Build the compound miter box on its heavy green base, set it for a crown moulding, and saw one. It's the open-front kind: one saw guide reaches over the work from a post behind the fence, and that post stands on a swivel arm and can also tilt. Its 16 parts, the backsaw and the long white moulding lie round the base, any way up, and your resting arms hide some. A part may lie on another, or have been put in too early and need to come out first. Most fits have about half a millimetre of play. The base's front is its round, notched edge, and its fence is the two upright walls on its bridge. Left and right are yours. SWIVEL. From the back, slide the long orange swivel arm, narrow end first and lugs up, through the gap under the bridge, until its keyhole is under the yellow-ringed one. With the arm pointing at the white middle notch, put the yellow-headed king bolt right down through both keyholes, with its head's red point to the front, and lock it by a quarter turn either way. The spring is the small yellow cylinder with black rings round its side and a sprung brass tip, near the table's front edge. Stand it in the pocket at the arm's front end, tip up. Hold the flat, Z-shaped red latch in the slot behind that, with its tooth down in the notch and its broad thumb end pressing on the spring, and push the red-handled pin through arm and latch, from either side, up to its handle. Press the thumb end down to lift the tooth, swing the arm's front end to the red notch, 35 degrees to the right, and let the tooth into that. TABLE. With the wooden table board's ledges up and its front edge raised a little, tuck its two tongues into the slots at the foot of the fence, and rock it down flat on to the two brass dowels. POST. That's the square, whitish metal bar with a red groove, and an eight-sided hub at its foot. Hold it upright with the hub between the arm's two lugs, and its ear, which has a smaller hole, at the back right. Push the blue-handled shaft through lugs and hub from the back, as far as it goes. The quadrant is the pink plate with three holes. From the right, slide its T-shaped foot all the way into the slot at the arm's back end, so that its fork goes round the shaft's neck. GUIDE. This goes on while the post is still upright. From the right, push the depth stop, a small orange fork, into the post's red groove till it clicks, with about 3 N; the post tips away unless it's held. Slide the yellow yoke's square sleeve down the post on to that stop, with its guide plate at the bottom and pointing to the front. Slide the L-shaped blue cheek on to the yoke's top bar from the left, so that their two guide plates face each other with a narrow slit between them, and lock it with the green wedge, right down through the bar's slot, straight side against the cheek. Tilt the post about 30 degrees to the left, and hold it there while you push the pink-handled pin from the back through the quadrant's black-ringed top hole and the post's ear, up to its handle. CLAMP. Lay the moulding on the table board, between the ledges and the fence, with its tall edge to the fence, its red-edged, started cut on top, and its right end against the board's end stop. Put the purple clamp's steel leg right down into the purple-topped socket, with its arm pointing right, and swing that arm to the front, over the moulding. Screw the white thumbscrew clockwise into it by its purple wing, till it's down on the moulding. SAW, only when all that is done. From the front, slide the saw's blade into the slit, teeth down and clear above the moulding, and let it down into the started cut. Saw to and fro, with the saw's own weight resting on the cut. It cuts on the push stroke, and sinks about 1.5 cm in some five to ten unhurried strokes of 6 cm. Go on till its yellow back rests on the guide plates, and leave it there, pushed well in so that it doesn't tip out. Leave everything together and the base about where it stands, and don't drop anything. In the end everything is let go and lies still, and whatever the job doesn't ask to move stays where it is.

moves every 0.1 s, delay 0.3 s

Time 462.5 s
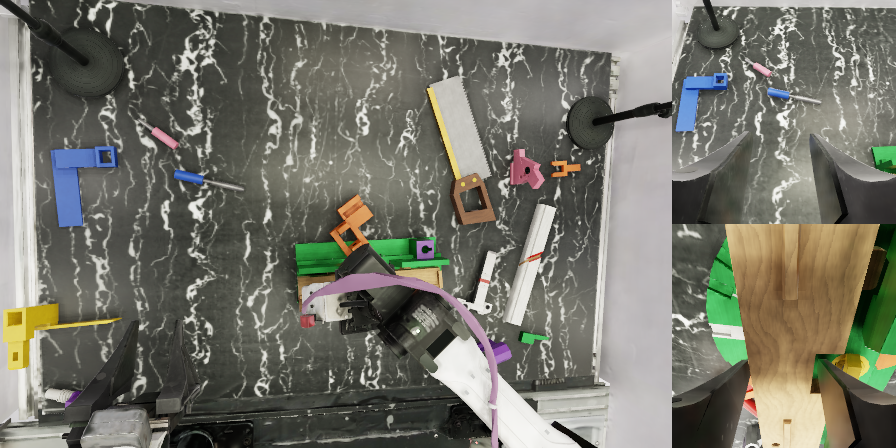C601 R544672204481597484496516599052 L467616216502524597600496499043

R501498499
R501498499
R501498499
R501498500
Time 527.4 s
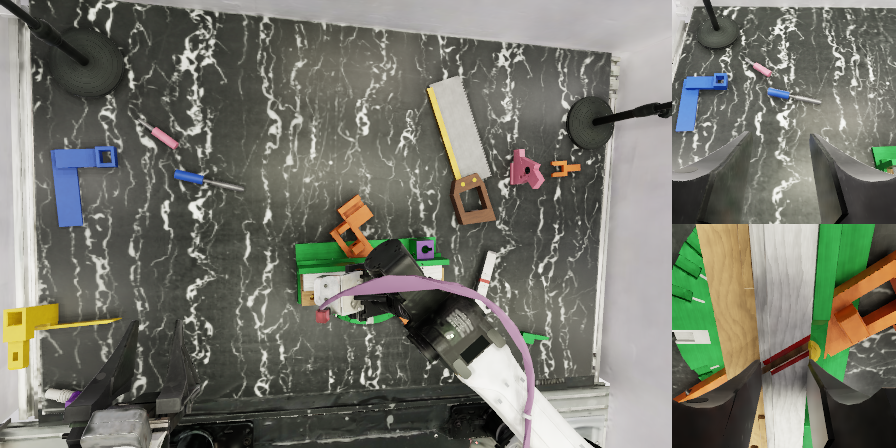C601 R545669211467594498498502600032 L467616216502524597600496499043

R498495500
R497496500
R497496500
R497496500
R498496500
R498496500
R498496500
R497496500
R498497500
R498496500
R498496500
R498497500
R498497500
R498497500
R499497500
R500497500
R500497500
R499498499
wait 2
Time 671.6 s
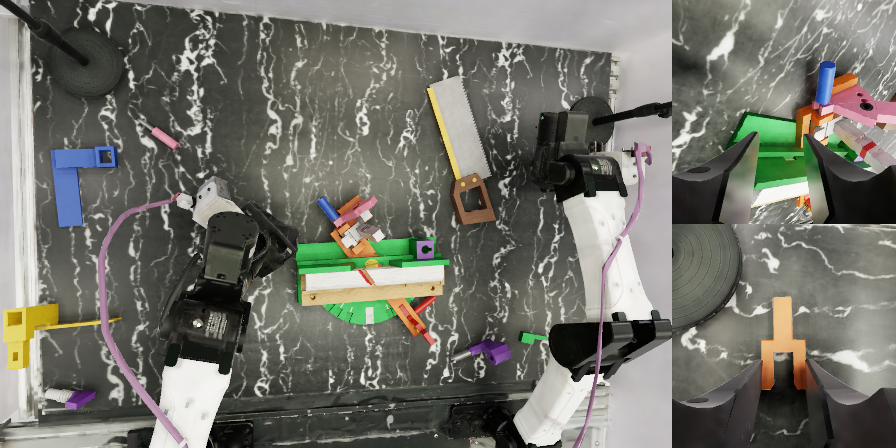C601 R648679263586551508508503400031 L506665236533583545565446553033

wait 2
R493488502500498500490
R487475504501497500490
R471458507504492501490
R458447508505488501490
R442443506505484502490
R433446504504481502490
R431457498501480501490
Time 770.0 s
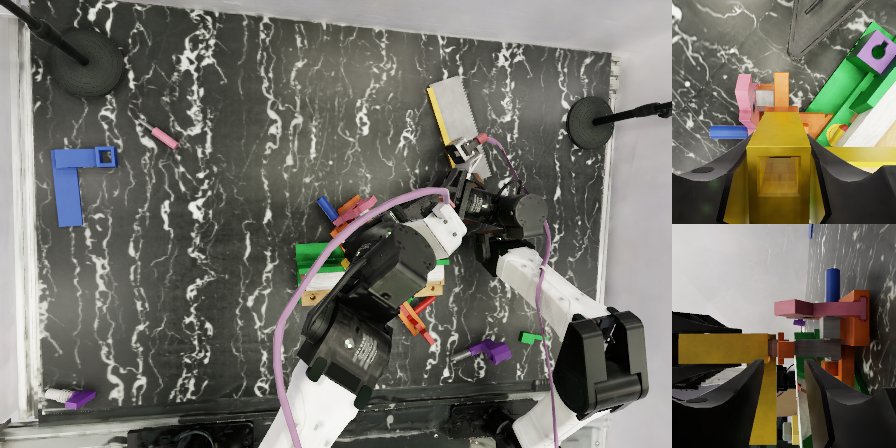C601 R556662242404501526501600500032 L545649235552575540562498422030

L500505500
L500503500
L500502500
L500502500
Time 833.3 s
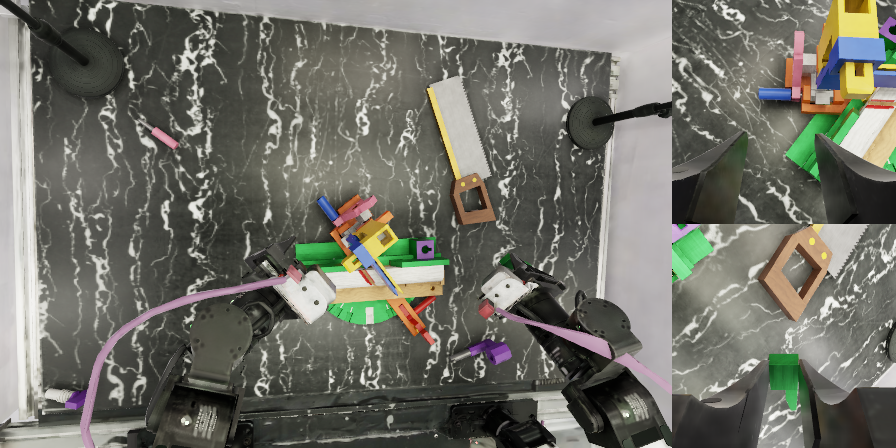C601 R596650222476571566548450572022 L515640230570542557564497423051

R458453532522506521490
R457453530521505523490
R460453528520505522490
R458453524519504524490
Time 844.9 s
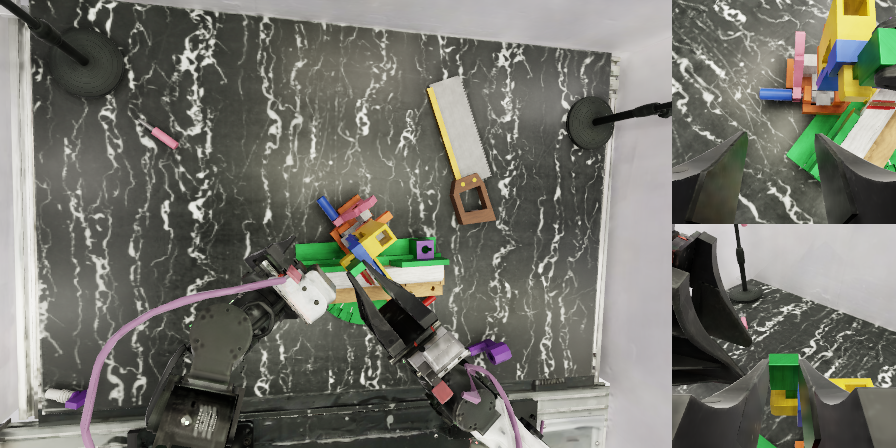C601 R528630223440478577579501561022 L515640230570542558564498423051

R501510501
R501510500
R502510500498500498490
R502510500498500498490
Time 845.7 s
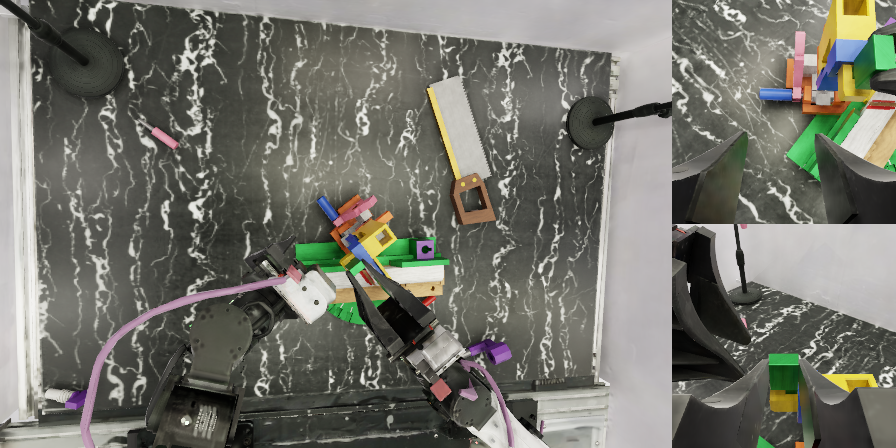C601 R528631223441476577579501561022 L515640230570542558564498423051

R500510500498500497490
R500509499498500498490
R500509500498500498490
R500509500498500498490
R500508500498500498490
R500508500498500498490
R500508500498500498490
R500508500498500498490
R500507500
R500507500
R500506500
R500505500
R499504500
R499503500
R500503500
R500502501
R500502501
R500502500
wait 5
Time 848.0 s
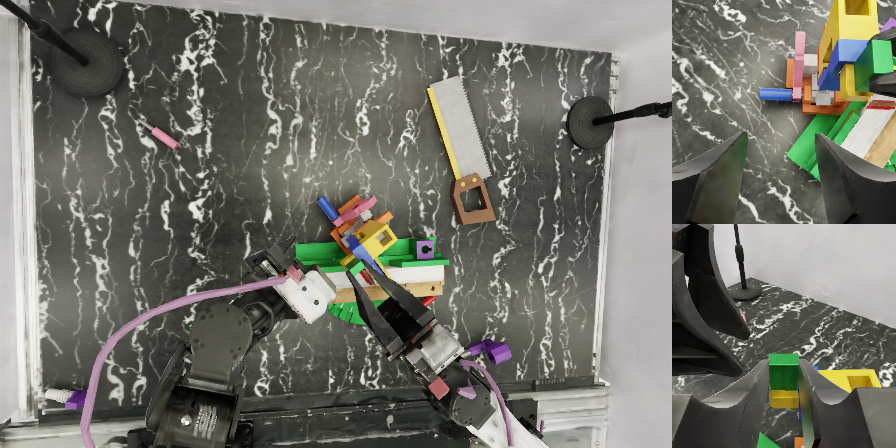C601 R528633222440478577579501561022 L515640230570542558564498423051

hold
hold
hold
hold
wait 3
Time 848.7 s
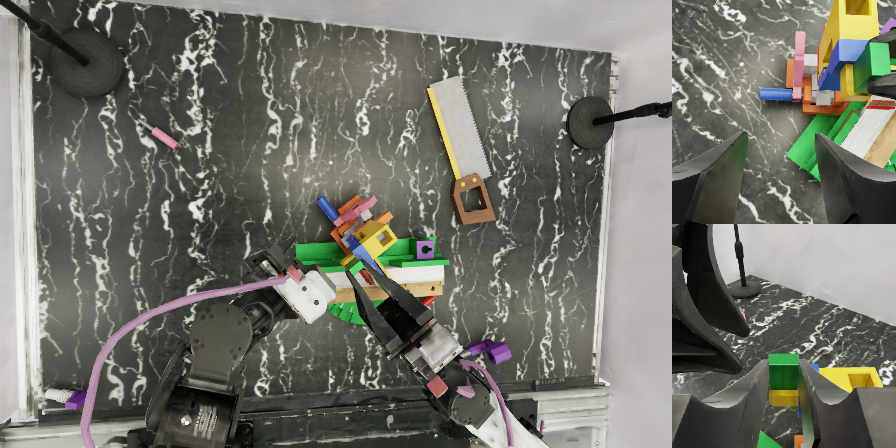C601 R528633222440479577579501561021 L515640230570542558564498423051

R500498500500500500490
R499499500499500499490
R499500500
R499500500498499498490
R499501501497500497490
R499501501497500497490
R498502500496499496490
R499502501496499496490
R499502501497499496490
R499502500497500497490
R499502500498500498490
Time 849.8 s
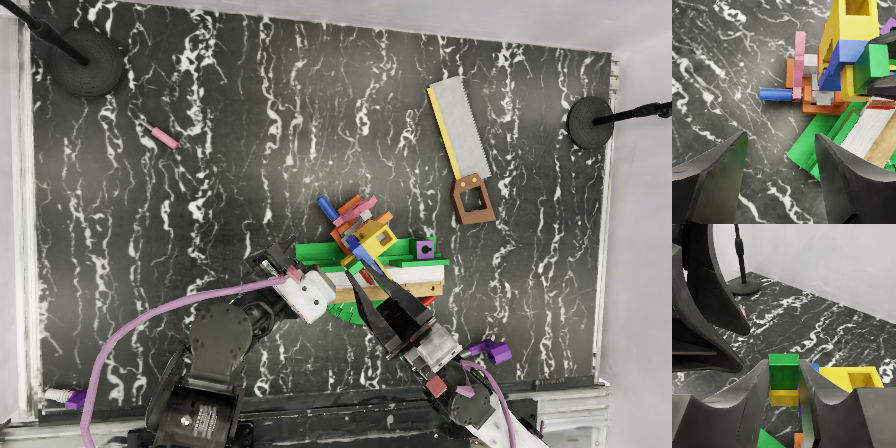C601 R528633222440481577579500562022 L515640230570542558564498423051

R500502500498500498490
hold
hold
hold
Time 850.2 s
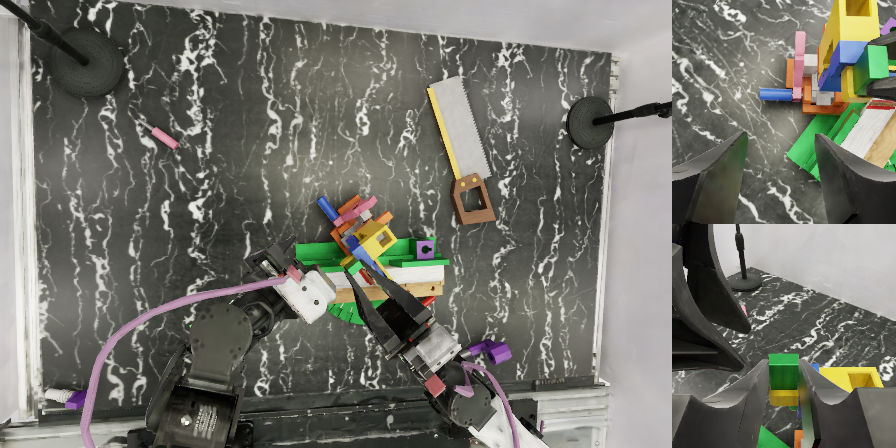C601 R528633222439483577579500562022 L515640230570542558564498423051

hold
hold
hold
hold
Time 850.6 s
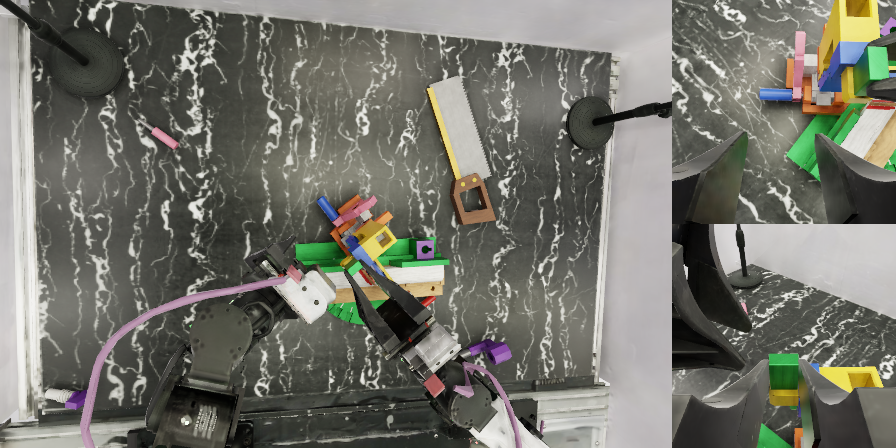C601 R528633222439484577578500562021 L515640230570542558564498423051

R500501500
R500500500
R500500500500500500519
R500500500500500500519
R500500500500500500518
R500492501502500503500
R501492502502501503500
R501492502502501503500
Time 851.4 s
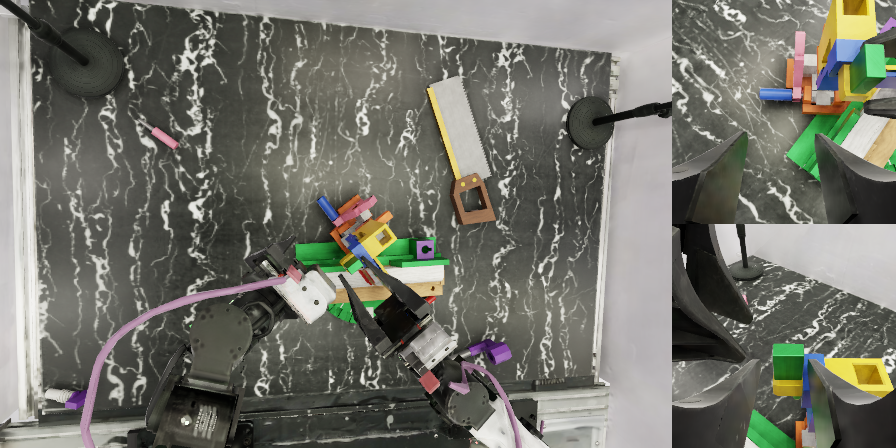C601 R527635222438487577578499563039 L515640230570542558564498423051

R501492501502501503500
R504486497502501503500
R508480493502501502500
R512475489
R514468485502501502500
R510468488504500504500
R505468493505500506500
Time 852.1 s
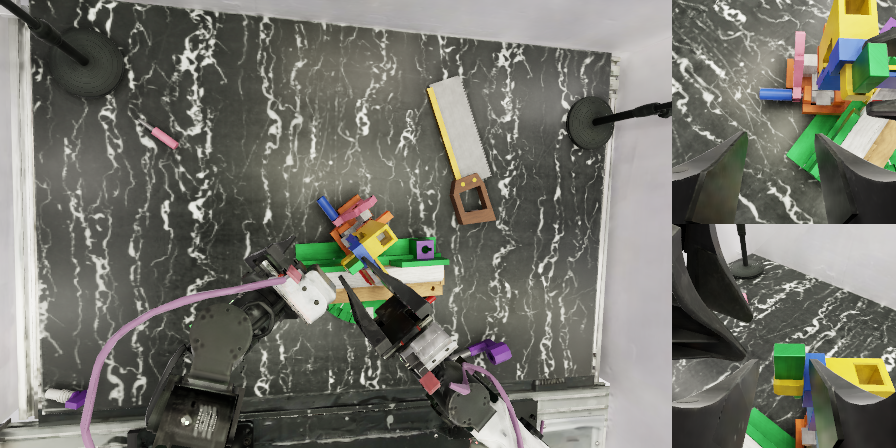C601 R529635221438490578578499562039 L515640230570542558564498423051

R501468497507500508500
R499466498508499509500
R499462498509499510500
R499460498510499510500
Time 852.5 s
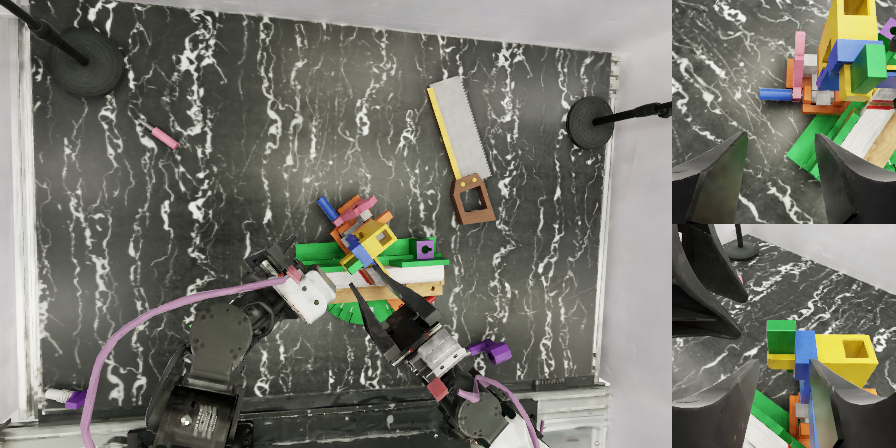C601 R532637218438497579579498562039 L515640230570542558564498423051

R498461497510499510500
R498463498509499510500
R498469499508500509500
R498478500506500506500
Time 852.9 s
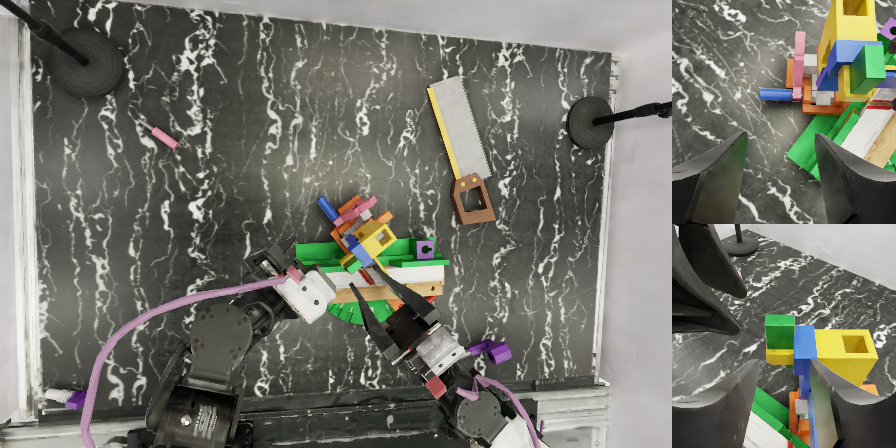C601 R532635218439496579579498561039 L515640230570542558564498423051

R498485500504500504500
R498490500503500503500
R498494500
R498496500
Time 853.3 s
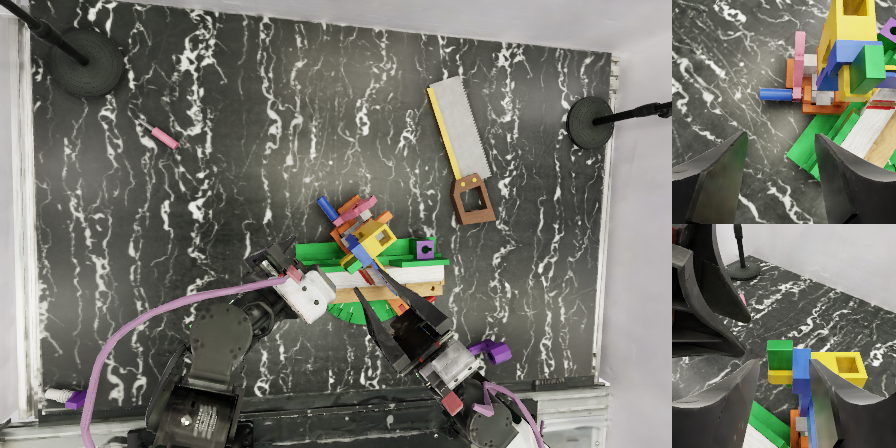C601 R532629218439488578579499561039 L515640230570542558564498423051

hold
hold
R499502501
R499502501
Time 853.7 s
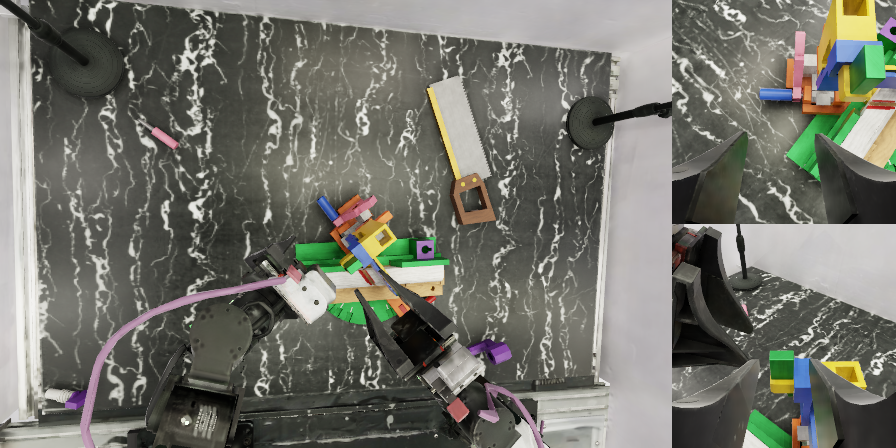C601 R532627218439485578579500562039 L515640230570542558564498423051

R499502501
R499502501
R499502501
R500502501
R500503501
R500504501
R500503501
R500503501 L497503505497496500500
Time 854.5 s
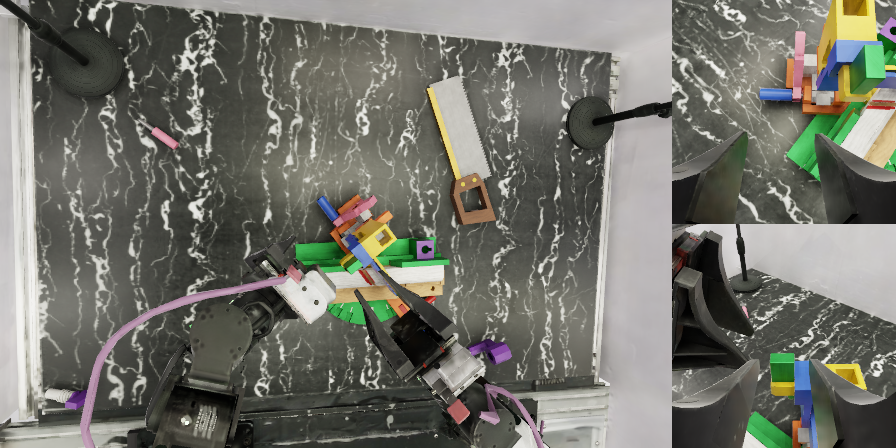C601 R532626218439484578579500561039 L515640230570542558564498423051

R500503500 L494506510495492501500
R500504500 L489510517491485501489
R500504500 L486513523488480501489
R500504500 L483511528488476501491
R500503500 L481508530489474500500
R500503500 L479508530489472500500
R500502500 L477509529490471501500
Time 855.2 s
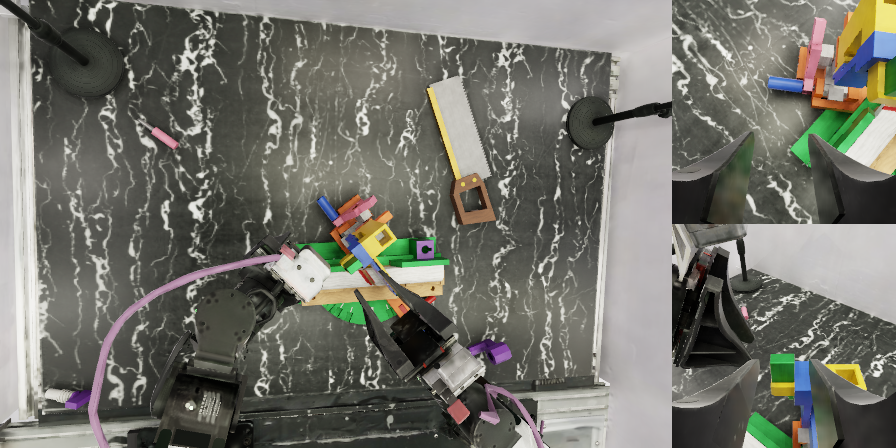C601 R532627218439484578579500561039 L512646235561549562574492433040

L477509528490470501500
L476509527491470501500
L475509526492470501500
L473509526493469501500
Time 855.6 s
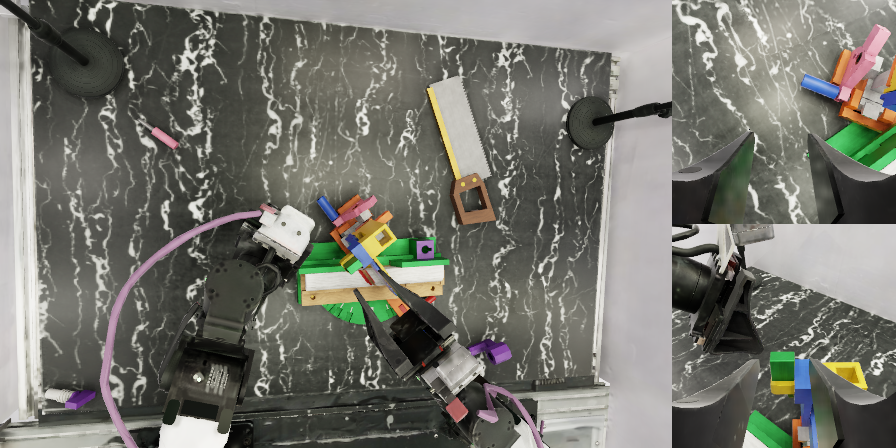C601 R532627218439485578579500561039 L506651243544557569588488454040

L473509525494469502500
L472508524495469502500
L471508523497468502500
L470507522498468503500
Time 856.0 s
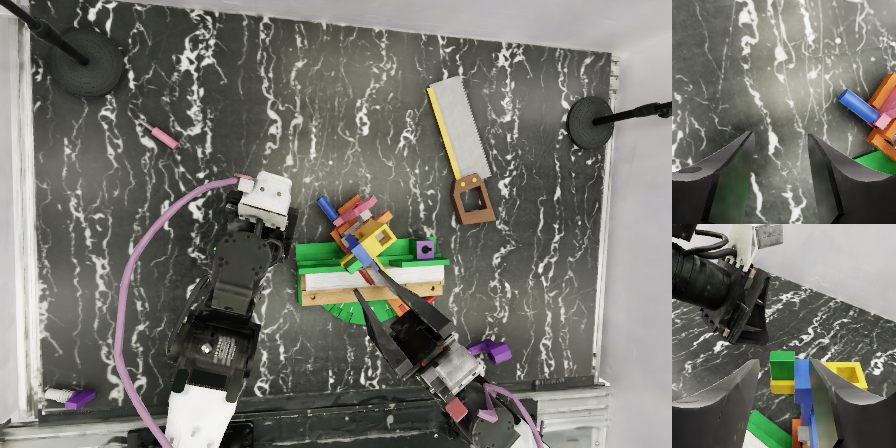C601 R532627218439485578579500561039 L500656250524564573597487479040

L469507522499468504500
L468507522500468504500
L467506521501467505500
L466506519502467505500
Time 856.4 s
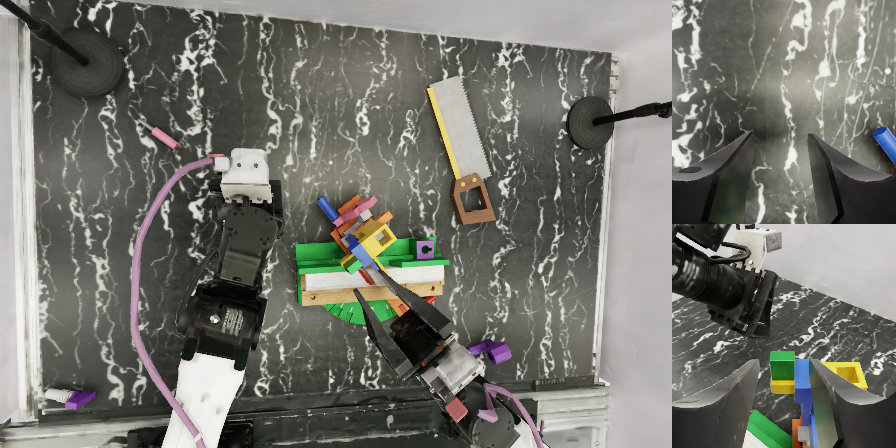C601 R532627218439485578579500561039 L493662256503568573599489506040

L464505518504467506500
L463505517505467507500
L461504516506467508500
L460503517507467509500
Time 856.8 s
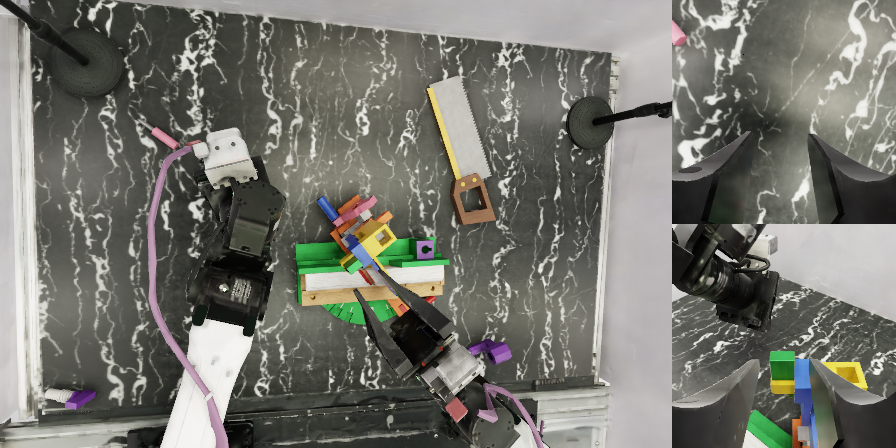C601 R532627218439485578579500561039 L486666262481568571595493532040

L457503516508468510500
L456502514509468510500
L464499509507475509500
L467498508507478508500
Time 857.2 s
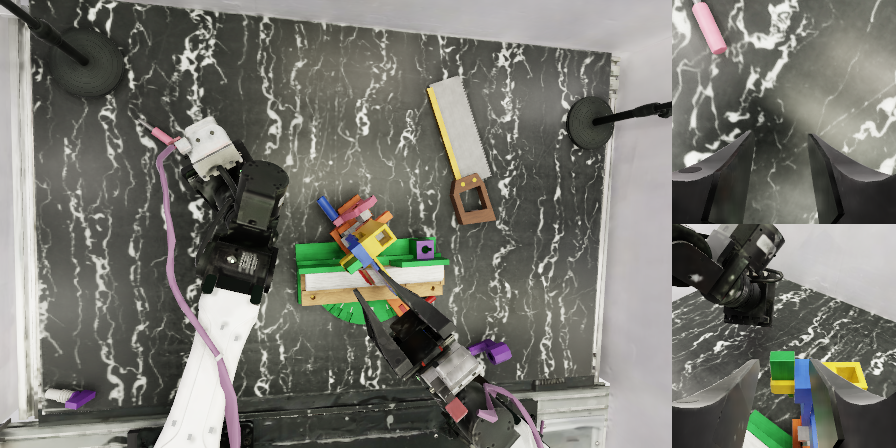C601 R532627218439485578579500561039 L477670267460563566584496555040

L471496507507481508500
L472496508507482508500
L475496506505485507500
L477496505504488507500
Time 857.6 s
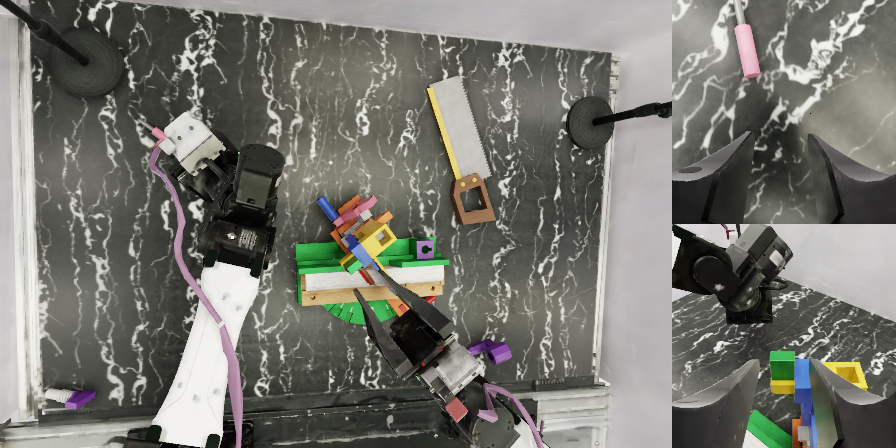C601 R532627218439485578579500561039 L470673270445557561572497569040

L479495504504490506500
L480494504504491506500
L481495506504492505500
L482495507504492505500
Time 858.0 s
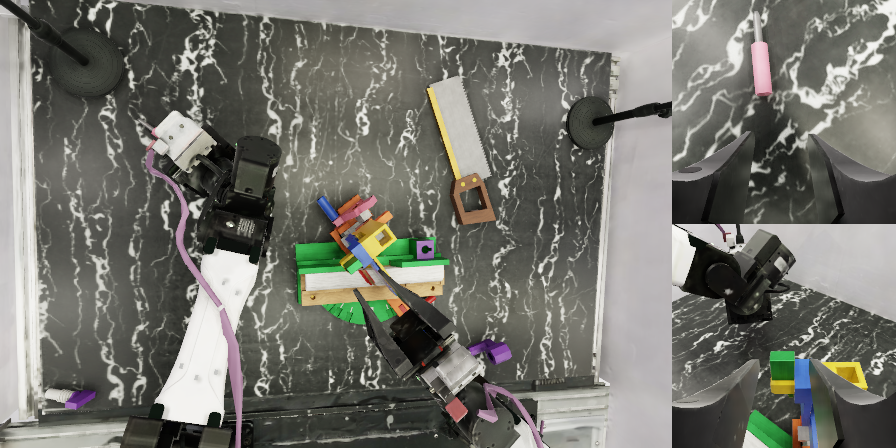C601 R532627218439485578579500561039 L466674271438554557566497575040

L482495508504492505500
L485493508504493504500
L487492506504494504500
L489491505504495504500
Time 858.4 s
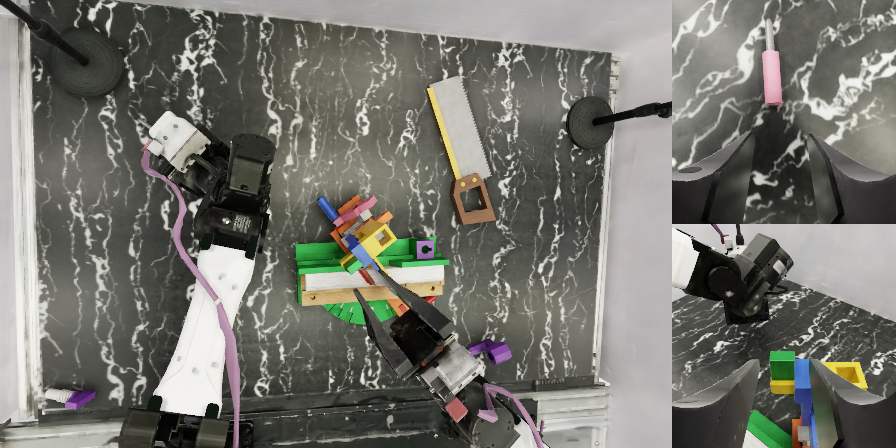C601 R532627218439485578579500561039 L463676271435552555564498577040

L490490505504495504500
L490491504503495503500
L490491503503495503500
L491493502502496503500
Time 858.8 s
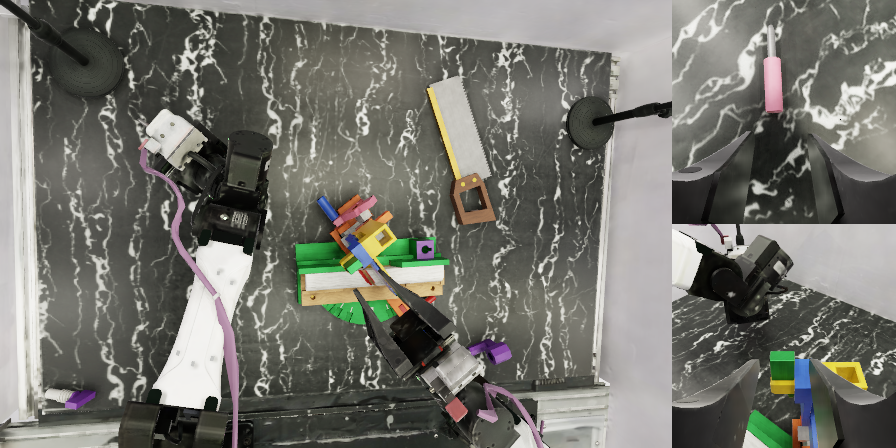C601 R532627218439485578579500561039 L462676272434552555563497578040

L493496500501497502500
L497499499
hold
hold
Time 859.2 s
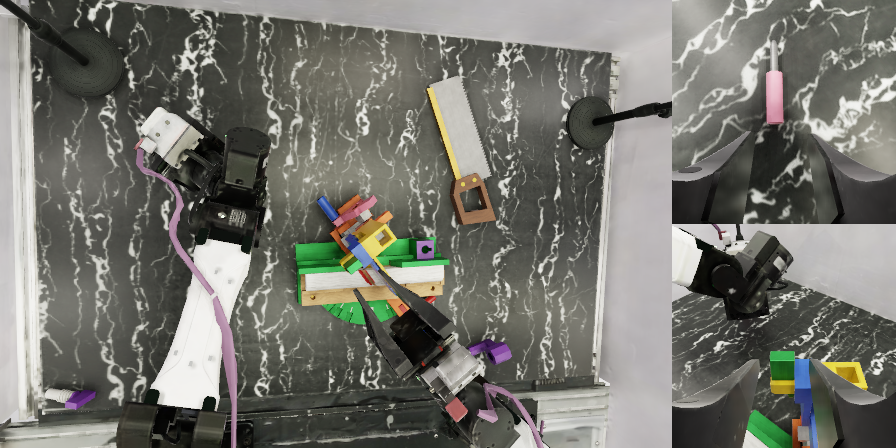C601 R532627218439485578579500561039 L460673273431548554560496580040

hold
hold
L494505503
L489508507
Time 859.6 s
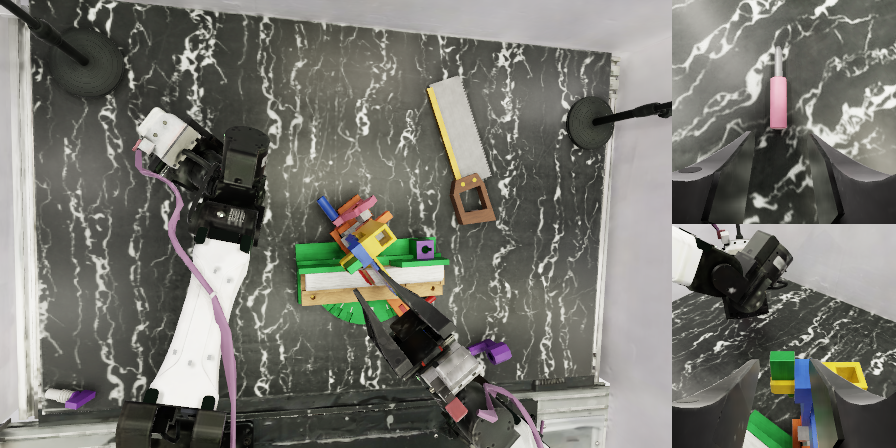C601 R532627218439485578579500561039 L459673273430548554559496580040

L488508507
L488508509
L492505510
L495503512501503500500
L498502512501504499500
L499503511501504499500
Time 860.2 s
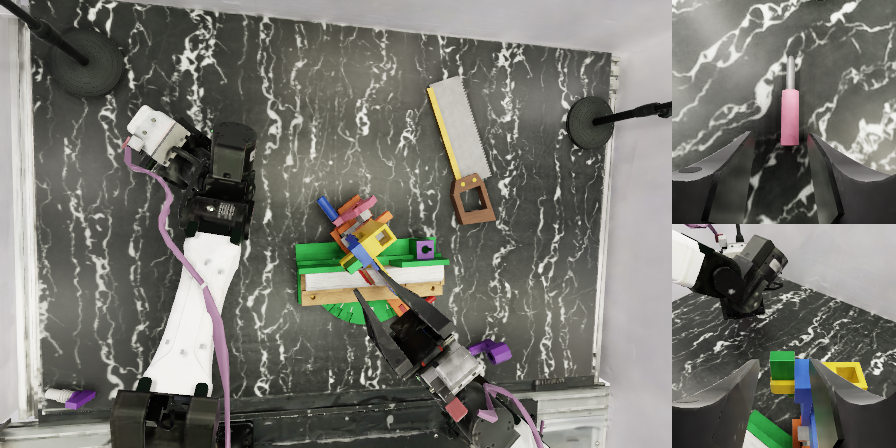C601 R532627218439485578579500561039 L454676274428548551557498582040

L499503510501504499500
L498504511501504498500
L497504511501504498500
L499503510501504498500
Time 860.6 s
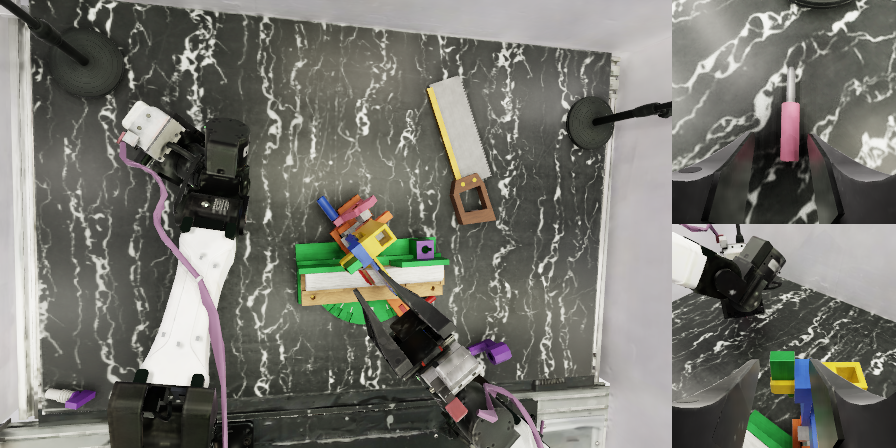C601 R532627218439485578579500561039 L452677276428547551557498582040

L501502509501504498500
L504501508501504498500
L505500508501504498500
L505500507501504498500
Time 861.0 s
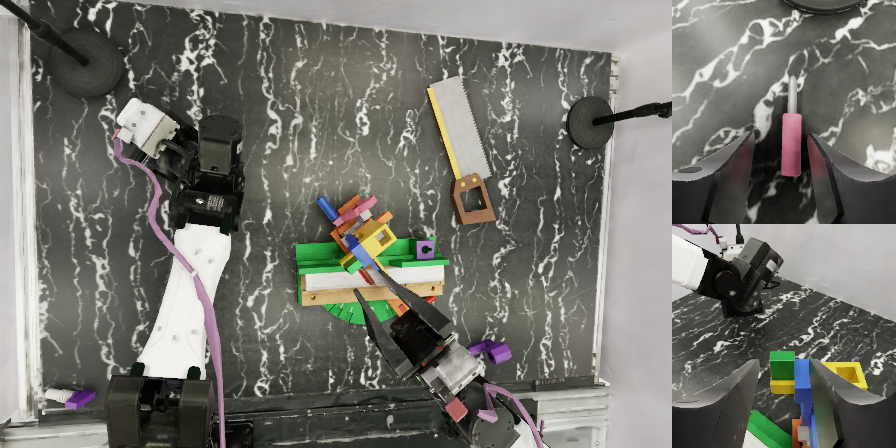C601 R532627218439485578579500561039 L450678277428547551557498582040

L505500506501504498500
L505500505501504498500
L503500503500503498500
L502501501
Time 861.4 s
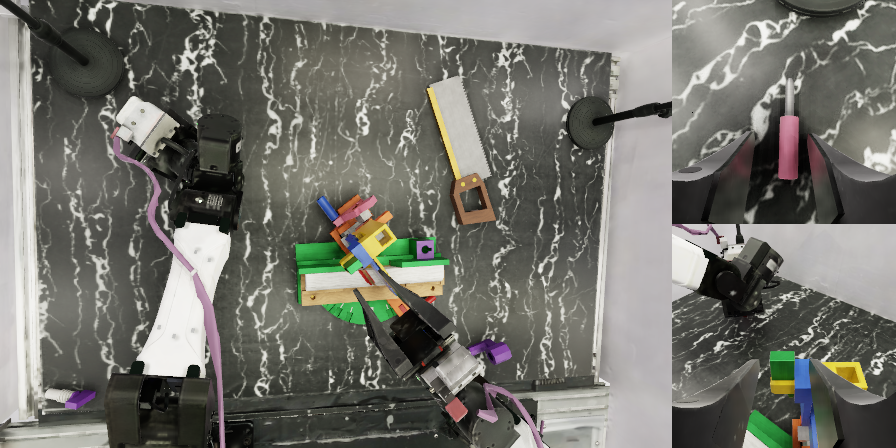C601 R532627218439485578579500561039 L451678278429547552558498582040

hold
hold
hold
L499499499
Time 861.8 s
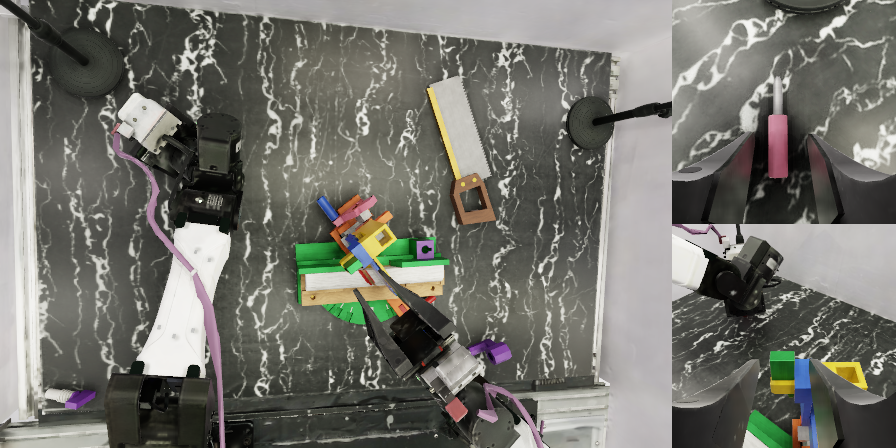C601 R532627218439485578579500561039 L452678279431548554560496580040

L499500499
L499499499
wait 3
L499499499500499501460
L499499499500499501460
L500499499500499501473
L499499499500499501487
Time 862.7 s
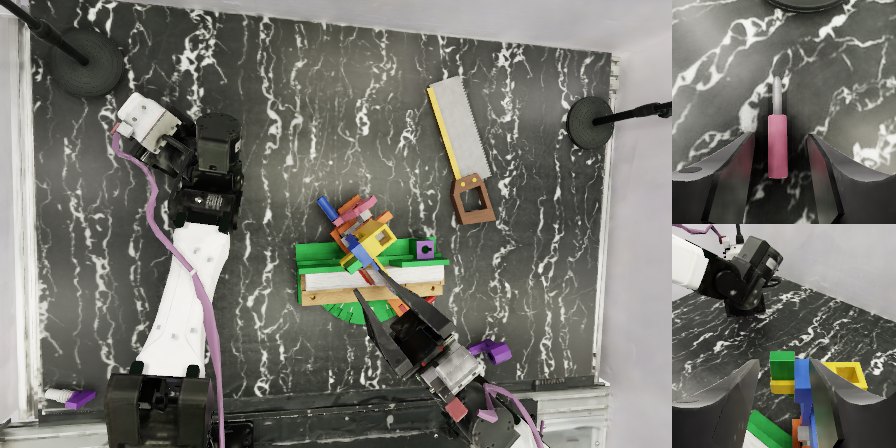C601 R532627218439485578579500561039 L452679279431548554560496580027

L500499499500499501487
L499499499500500501487
hold
hold
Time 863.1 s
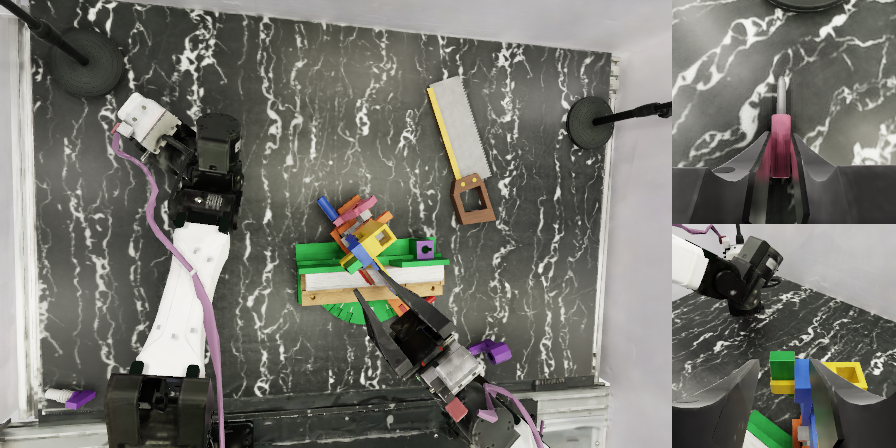C601 R532627218439485578579500561039 L452679279431548554560497580013

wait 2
L501487501
L502476502499501500490
L502454501496504499490
L503433501493508499490
L505430496489513498490
L506433491485518497490
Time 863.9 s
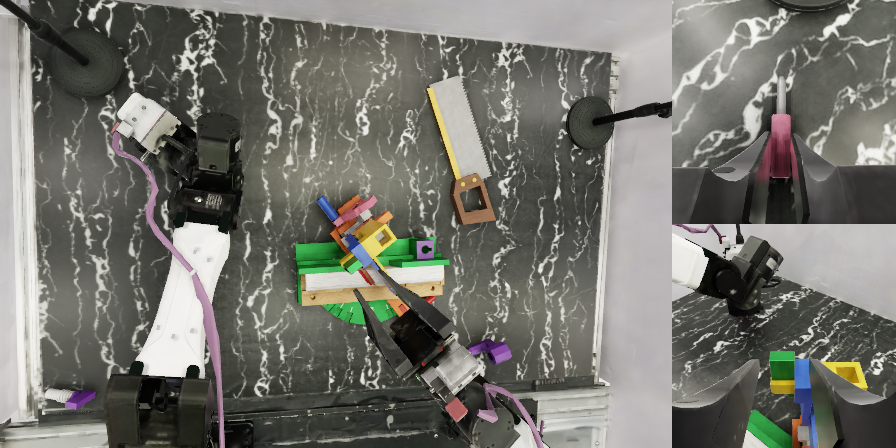C601 R532627218439485578579500561039 L451677278430549552560499580013

L506452486481521496490
L507471482478523495490
L509486481477524495490
L512492480477525494490
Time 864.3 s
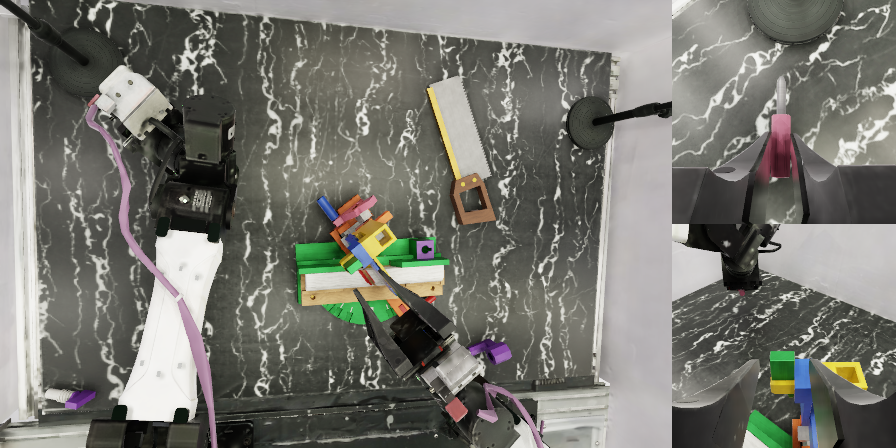C601 R532627218439485578579500561039 L452658279436553555568507573013

L514489482480526493490
L514485484483527493490
L514484485485528492490
L514484485486528492490
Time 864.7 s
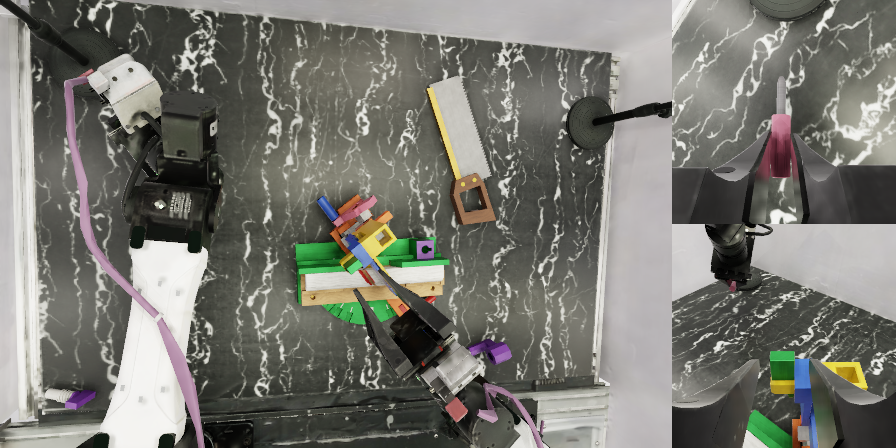C601 R532627218439485578579500561039 L453660274447567551580521555013

L515484486487528491490
L516485486488529491490
L517486486489529490490
L518485485490530489490
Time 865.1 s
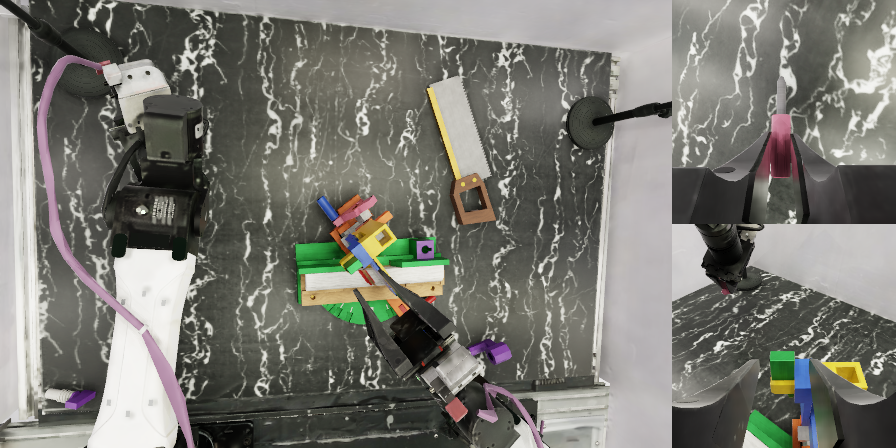C601 R532627218439485578579500561039 L455661269461578549591526532013

L519485485491530488490
L519485485492530488490
L520485485493530487490
L521485485494530487490
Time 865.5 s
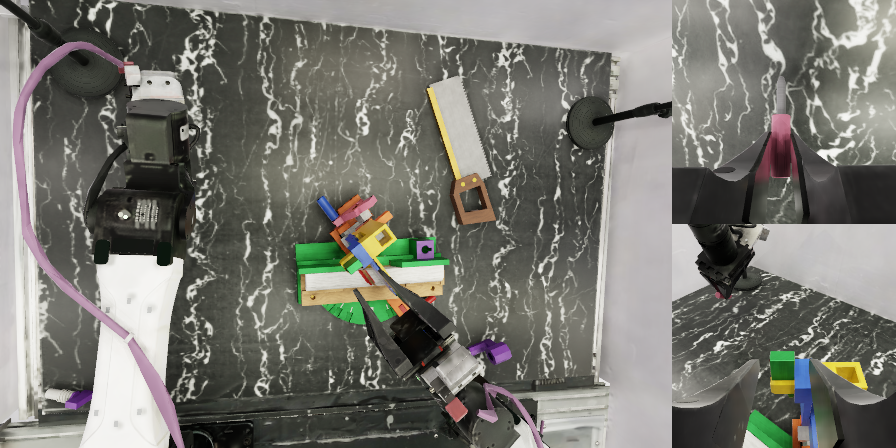C601 R532627218439485578579500561039 L458662264477587544597523506013

L522485484496531486490
L523484484497531485490
L524484484498531484490
L525488481498531483490
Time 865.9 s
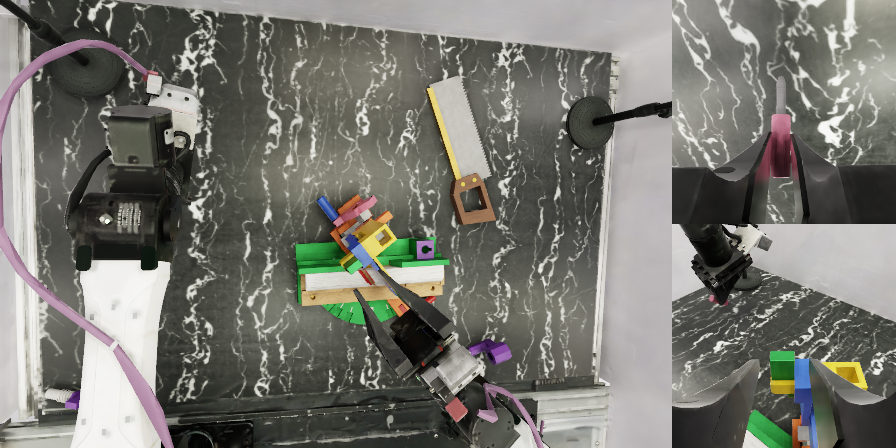C601 R532627218439485578579500561039 L461663259493592538597516480013

L526492479498531482490
L527493478498531481490
L529492479500531480490
L530490480502531479490
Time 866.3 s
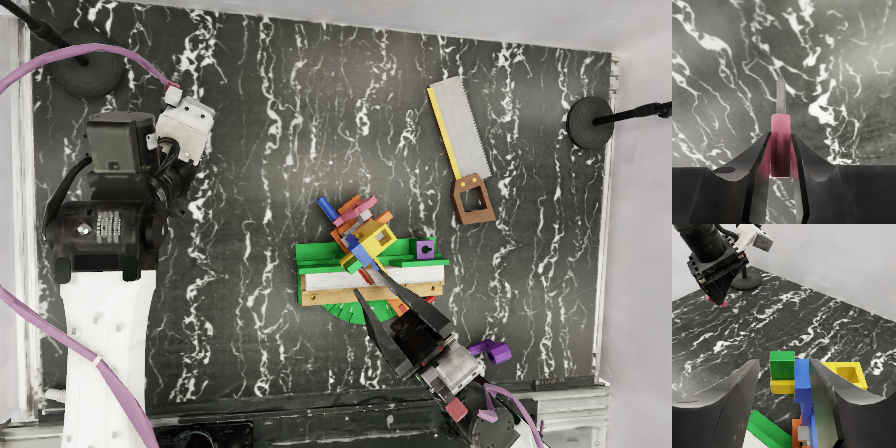C601 R532627218439485578579500561039 L464661256511593534589506456013

L531489479504530478490
L532488480505530477490
L532486481507529476490
L533485482508528476490
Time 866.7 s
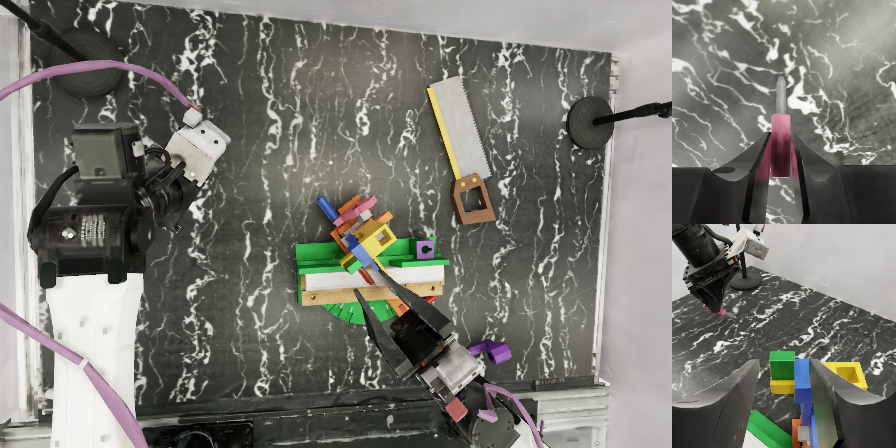C601 R532627218439485578579500561039 L469663250530592527576495435013

L533486482509527475490
L534485483511526474490
L534486484513524473490
L534486485514523472490
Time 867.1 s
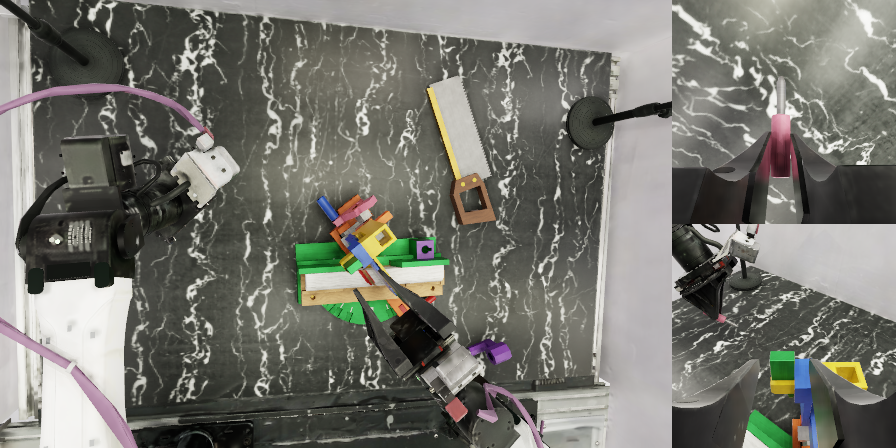C601 R532627218439485578579500561039 L473663247548585521557489418013

L533489488516522471490
L532492492519520470490
L529501494518516473490
L526505496516512476490
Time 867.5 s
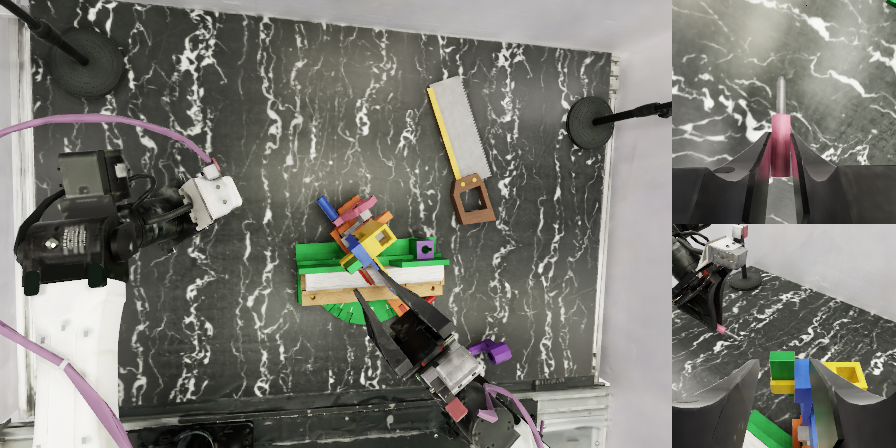C601 R532627218439485578579500561039 L478664242565575515537487408013

L523504501515509479490
L520501503513507482490
L517497503510505484490
L515498501506503485490
